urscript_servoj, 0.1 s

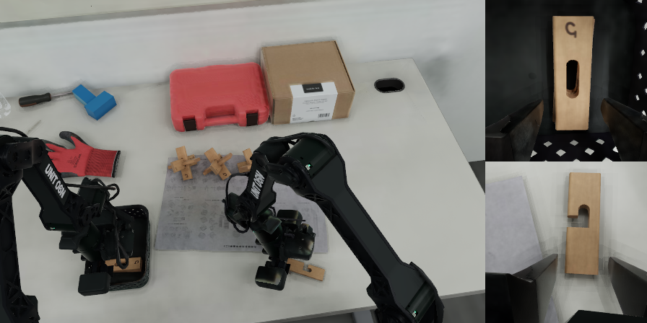R joints 38 146 63 -30 10 157, 200 -169 19, -18 -38 -91, -91 41 1, 43. L joints -11 133 37 5 4 80, 231 250 34, -1 -8 -100, -100 0 1, 46. Camera -136 -28 949, 56 -5 -83, -9 -100 0
servoj([0.6714, 2.5404, 1.1078, -0.5301, 0.1829, 2.7387]) # right
rq_move(118) # right
servoj([-0.1833, 2.3143, 0.6419, 0.0842, 0.0644, 1.4037]) # left
rq_move(109) # left

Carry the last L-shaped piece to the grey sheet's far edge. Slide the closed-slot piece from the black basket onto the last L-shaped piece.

servoj([0.6714, 2.5637, 1.1225, -0.5223, 0.1834, 2.7346]) # right
rq_move(117) # right
servoj([-0.1832, 2.3422, 0.6458, 0.1072, 0.0647, 1.4042]) # left
rq_move(107) # left
